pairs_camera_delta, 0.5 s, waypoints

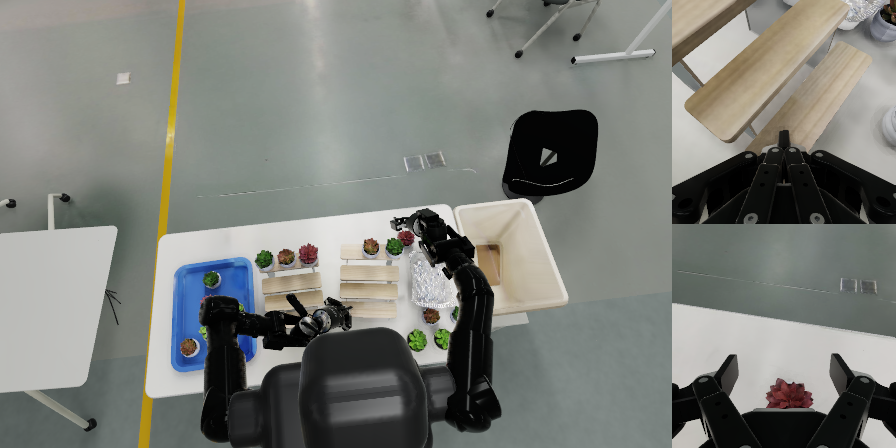R 247 -27 1312, -16 -21 97, 96 -26 10, 82. L 44 294 1280, 53 -3 85, 59 73 -35, 0. Camera 1356, -1 -41 -91

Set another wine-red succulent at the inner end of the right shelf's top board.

R: position x=+17 y=+57 z=+55 rotation rx=+9.4 ry=+1.0 rz=+8.0 grip=+1 | L: position x=+0 y=+0 z=+0 rotation rx=-0.1 ry=+0.0 rz=+0.0
